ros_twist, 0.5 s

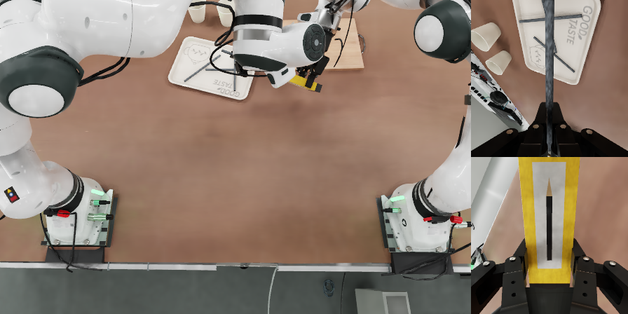R 385 -187 112, -82 29 -49, 57 44 -70, 45. L 377 39 263, 49 46 -74, -87 24 -43, 7. Camera -222 21 1028, 35 2 -94, 2 -100 -1

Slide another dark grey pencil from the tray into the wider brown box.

right_twist: {linear: {x: 0.000, y: 0.000, z: 0.000}, angular: {x: 0.00, y: 0.00, z: 0.00}}
right_gripper: {position: 0.005}
left_twist: {linear: {x: 0.002, y: -0.051, z: -0.030}, angular: {x: 0.00, y: 0.00, z: 0.00}}
left_gripper: {position: 0.000}
